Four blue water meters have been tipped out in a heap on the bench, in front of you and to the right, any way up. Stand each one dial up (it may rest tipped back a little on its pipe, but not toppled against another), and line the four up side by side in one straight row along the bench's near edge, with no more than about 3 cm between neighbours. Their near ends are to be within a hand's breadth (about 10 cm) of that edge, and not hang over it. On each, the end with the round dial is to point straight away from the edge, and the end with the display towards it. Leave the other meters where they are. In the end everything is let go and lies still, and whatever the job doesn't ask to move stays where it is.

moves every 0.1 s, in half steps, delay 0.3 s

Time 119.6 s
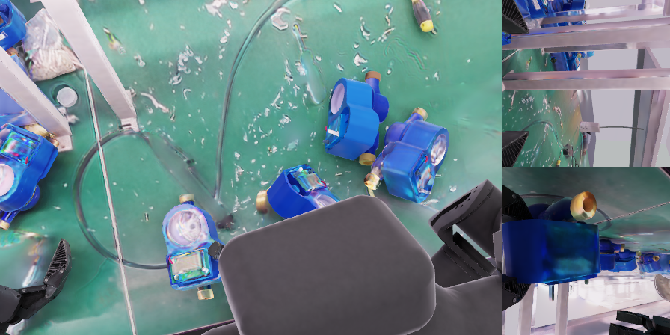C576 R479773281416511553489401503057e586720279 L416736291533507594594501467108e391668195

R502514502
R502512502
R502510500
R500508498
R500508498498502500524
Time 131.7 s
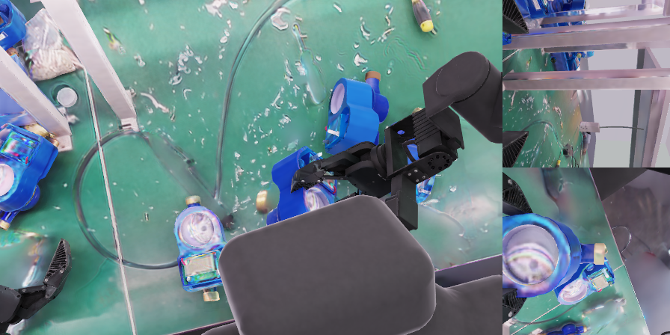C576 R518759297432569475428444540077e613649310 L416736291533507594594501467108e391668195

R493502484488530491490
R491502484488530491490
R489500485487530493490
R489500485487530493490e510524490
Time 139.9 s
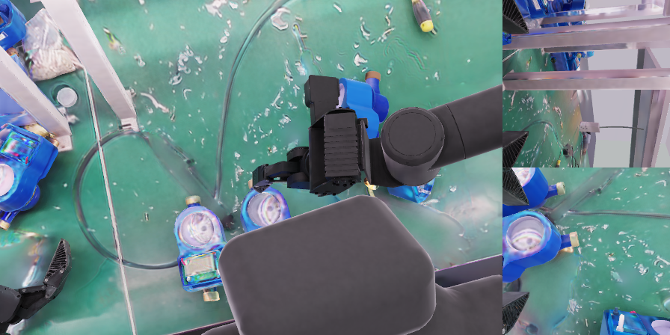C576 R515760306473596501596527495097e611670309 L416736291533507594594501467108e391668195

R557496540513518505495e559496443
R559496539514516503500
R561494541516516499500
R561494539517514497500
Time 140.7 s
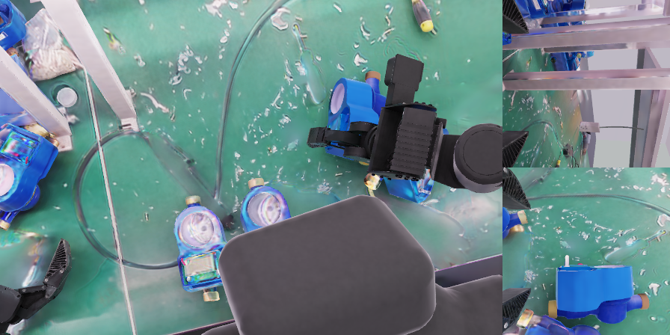C576 R535758322472592525593533483091e630666292 L416736291533507594594501467108e391668195

R529506518507504495500
R523514517505502497500
R521514519505502495500
R518512514505500495500
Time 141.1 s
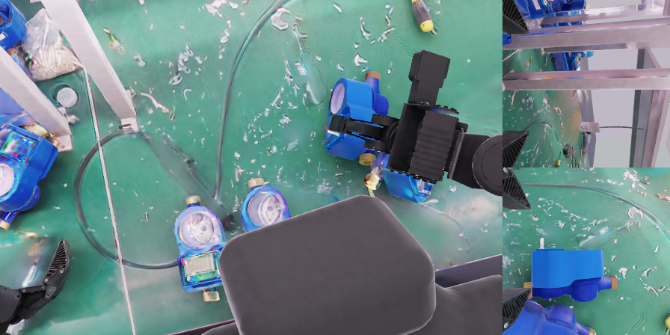C576 R544756328476590536593531483091e633664287 L416736291533507594594501467108e391668195

R512510511
R509510508502500498500
R509508508
R507508508502500498500
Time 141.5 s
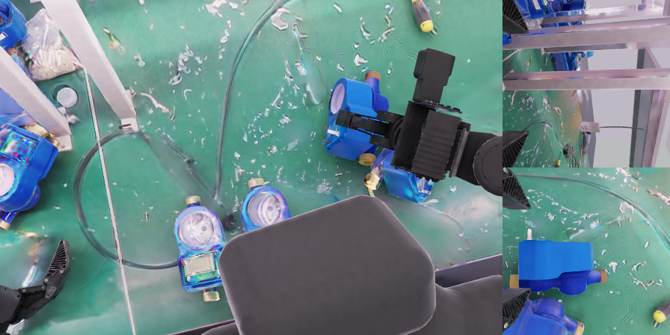C576 R547758332479589540594530484091e633664286 L416736291533507594594501467108e391668195

R507508508
R503508505502500498500
R502506502
R500504498
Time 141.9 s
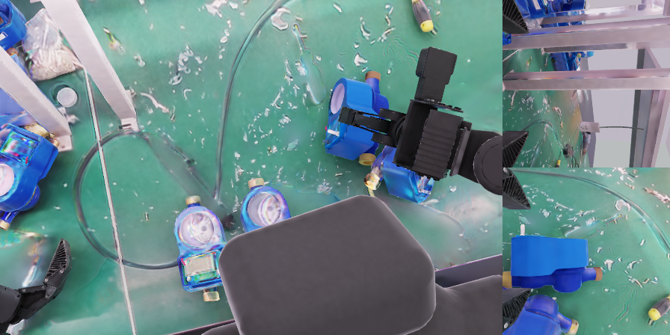C576 R549760334479589542594529484091e633664286 L416736291533507594594501467108e391668195

hold
hold
R494528511
R485552523499498496500
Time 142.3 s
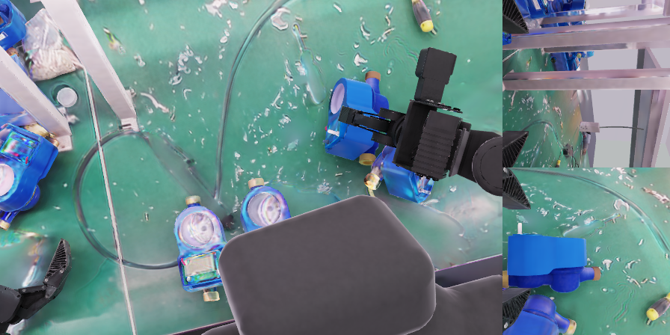C576 R549760334480588542594529485091e633665287 L416736291533507594594501467108e391668195

R486548519
R486540518
R490544518
R491540514
R494534511
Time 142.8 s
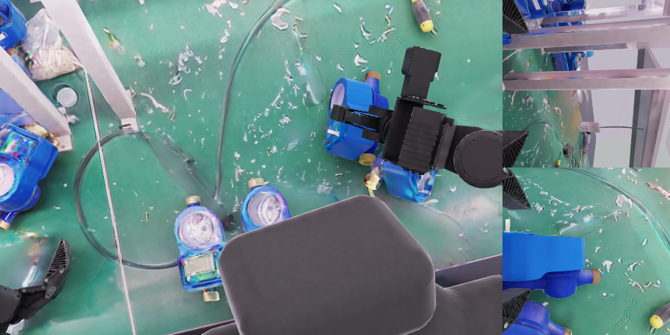C576 R546769339481589542595527485091e628669293 L416736291533507594594501467108e391668195

R497518505498500500466
R500506500498500500466
R498500502500500500473
R498498502500500500490
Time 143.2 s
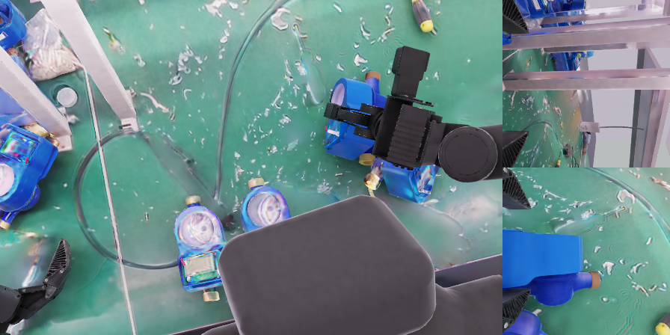C576 R545776341482589541595527485085e625672296 L416736291533507594594501467108e391668195

hold
hold
hold
hold
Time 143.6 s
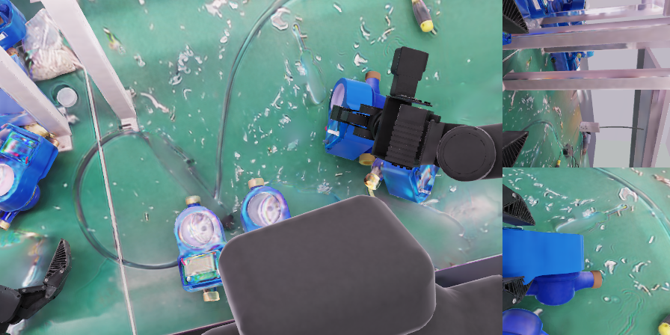C576 R545776341482589541595527485058e624672296 L416736291533507594594501467108e391668195

R500498502502500500460
R500498502502500500460
R500498502500500502460
R500498502500500502460
R500498502502500500460
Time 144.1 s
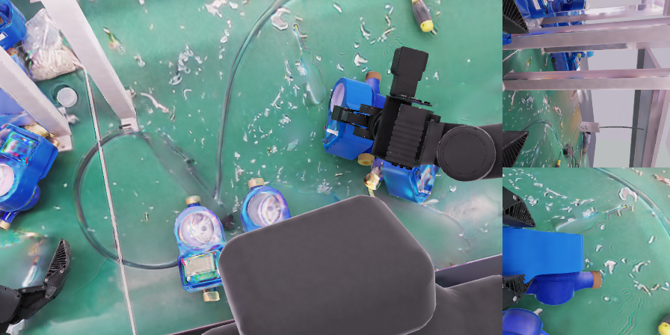C576 R545776341482589541595526485054e624672296 L416736291533507594594501467108e391668195

R502490502
R502482502
R501466506
R500454510
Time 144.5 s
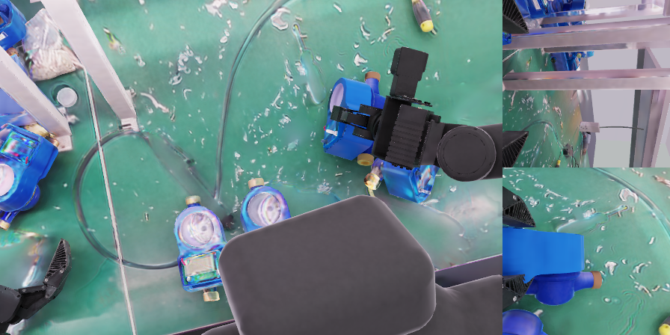C576 R545776341481589541595527485054e625672296 L416736291533507594594501467108e391668195

R497442514
R497434514
R497422514e523480476
R497414514e524478474
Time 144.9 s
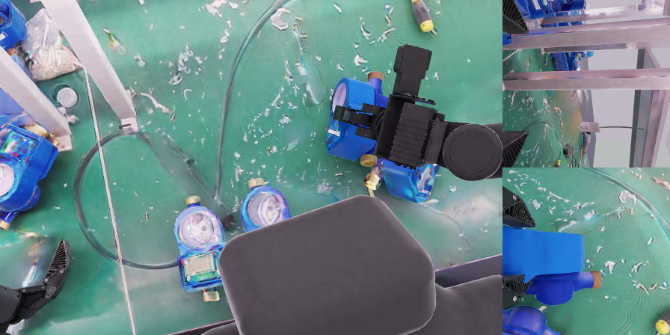C576 R545771340482590540595526485054e626670295 L416736291533507594594501467108e391668195

R498446512
R498478510
R500492508
R500492508
